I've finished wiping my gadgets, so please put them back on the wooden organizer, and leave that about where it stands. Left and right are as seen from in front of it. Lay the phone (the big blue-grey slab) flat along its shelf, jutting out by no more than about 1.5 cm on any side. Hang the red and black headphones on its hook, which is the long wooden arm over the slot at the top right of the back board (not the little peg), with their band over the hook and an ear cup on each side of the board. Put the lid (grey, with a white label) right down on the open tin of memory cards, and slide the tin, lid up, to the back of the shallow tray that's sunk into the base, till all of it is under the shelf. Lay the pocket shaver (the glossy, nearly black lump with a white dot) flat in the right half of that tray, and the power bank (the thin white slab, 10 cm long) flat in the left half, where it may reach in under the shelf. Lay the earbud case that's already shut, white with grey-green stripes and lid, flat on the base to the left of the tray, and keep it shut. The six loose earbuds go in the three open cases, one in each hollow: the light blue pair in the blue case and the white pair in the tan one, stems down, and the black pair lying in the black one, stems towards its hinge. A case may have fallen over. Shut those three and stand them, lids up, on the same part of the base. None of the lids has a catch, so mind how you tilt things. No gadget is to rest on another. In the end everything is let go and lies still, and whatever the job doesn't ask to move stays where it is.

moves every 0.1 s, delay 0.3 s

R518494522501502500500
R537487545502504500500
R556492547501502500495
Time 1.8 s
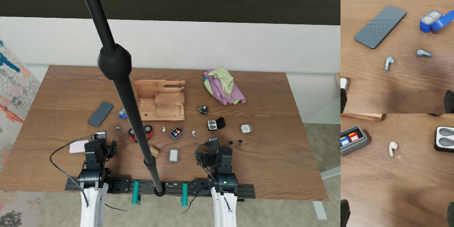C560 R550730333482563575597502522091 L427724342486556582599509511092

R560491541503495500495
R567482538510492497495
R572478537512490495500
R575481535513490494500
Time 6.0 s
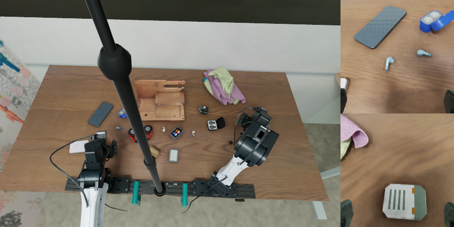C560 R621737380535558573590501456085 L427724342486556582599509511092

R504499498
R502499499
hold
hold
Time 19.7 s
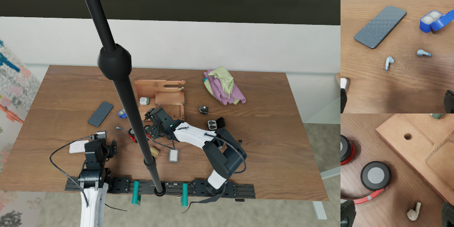C560 R490729362462580547567488573081 L427724342486556582599509511092

R544509434492459498505
R542512436493458500500
R518517459495468502500
R495518481499478505500
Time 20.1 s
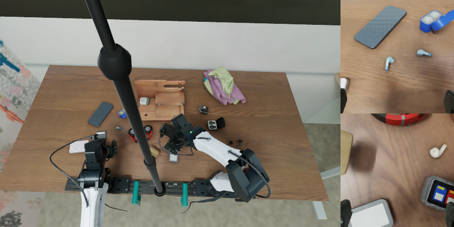C560 R509731342458588523538494592088 L427724342486556582599509511092

R488513490499487505500
R495511486495493502500
R498507485495495502500
R498505486495496502500
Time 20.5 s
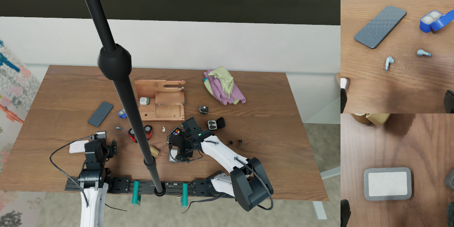C560 R516735333455589509512495599090 L427724342486556582599509511092

R498505487495497502500
R498505487495497502500
R499505488495498502500
R499503492497499501500
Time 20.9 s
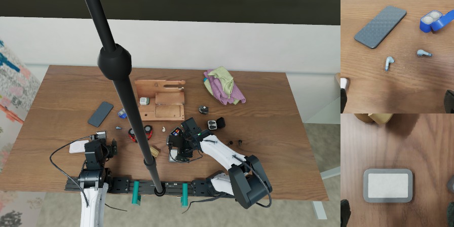C560 R516736333455589508510496599090 L427724342486556582599509511092

R499502495
R500501498
hold
hold
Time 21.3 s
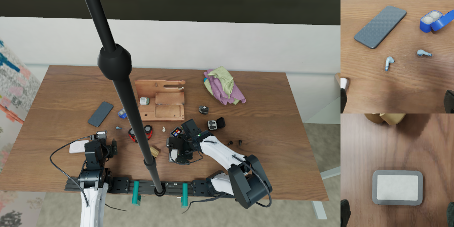C560 R515737330453588504507499600090 L427724342486556582599509511092

hold
R498510501
R496519502
R495523501
R496520500
R497516501
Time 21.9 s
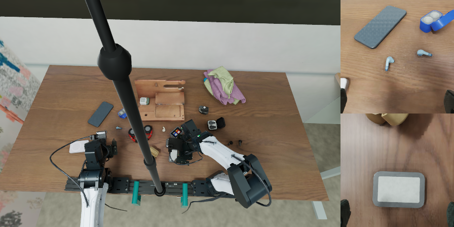C560 R514738330452588504507499600090 L427724342486556582599509511092

R498513502
R499511502
R499509502
R499508502
